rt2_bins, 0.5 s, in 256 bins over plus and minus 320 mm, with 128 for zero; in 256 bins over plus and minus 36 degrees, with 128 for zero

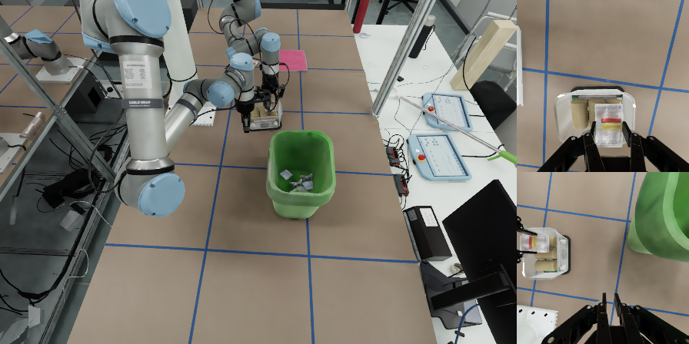R 327 -343 205, 0 0 -100, 14 -99 0, 20. L 421 -90 123, 1 -11 -99, 99 13 0, 54. Camera 425 -1125 1021, -4 57 -82, 100 5 -1

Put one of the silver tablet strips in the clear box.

0 128 128 128 128 128 128 196 128 128 120 129 129 130 99
